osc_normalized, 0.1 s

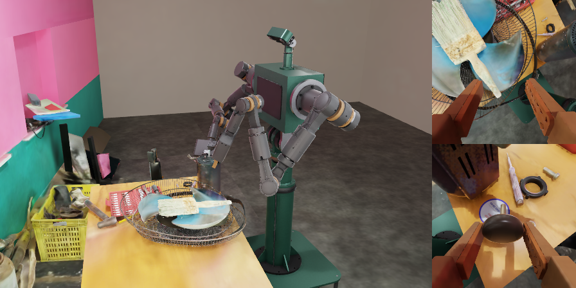R 320 -204 55, 43 56 -71, 79 -62 0, 32. L 409 217 269, 21 -40 -89, -59 -78 21, 36. Camera 942 1678 911, -32 -88 -34, -94 34 0

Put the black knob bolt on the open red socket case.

[0.094, -0.127, 0.042, 0.003, -0.002, -0.056, 0.49, 0.000, 0.000, 0.000, 0.000, 0.000, 0.000, 0.01]
